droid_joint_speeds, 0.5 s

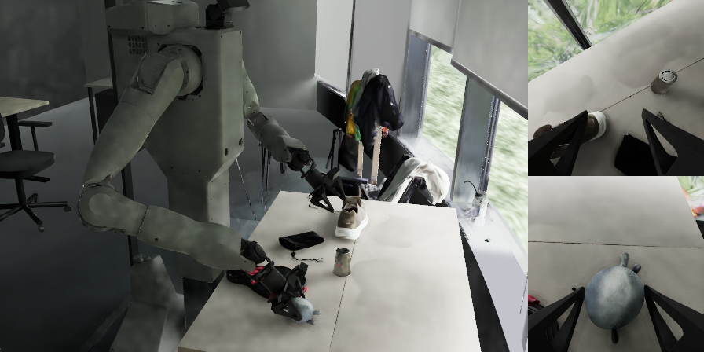R joints 13 -46 24 99 -49 -22 -18, 476 -318 36, 69 9 -71, 14 -99 0, 89. L joints 4 45 -44 -120 50 41 -43, 474 135 182, 74 -9 -67, -33 -92 -23, 81. Torso joints -170. Base. Camera 826 -1558 910, -33 88 -34, 94 35 0

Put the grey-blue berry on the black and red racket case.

[0.00, 0.00, 0.00, 0.00, 0.00, 0.02, 0.01, 0.41, 0.00, 0.00, 0.00, 0.00, 0.00, 0.00, 0.01, 0.09, 0.000, 0.000, 0.000, 0.000]
